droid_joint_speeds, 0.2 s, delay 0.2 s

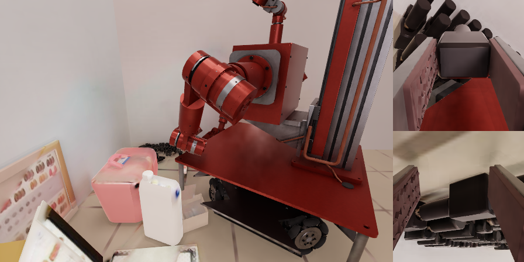R joints -38 95 125 56 11 -55 141, 533 -164 24, 72 -3 -69, 5 100 0, 41. L joints -119 -114 154 -42 -30 16 -27, 491 -183 142, 36 -80 -48, -55 -60 59, 29. Camera -204 735 611, 55 -76 -34, -81 -59 0

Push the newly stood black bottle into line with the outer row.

[0.00, 0.00, 0.00, 0.00, 0.00, 0.00, 0.00, 0.57, 0.02, -0.04, -0.11, 0.08, -0.16, -0.01, 0.30, 1.00]
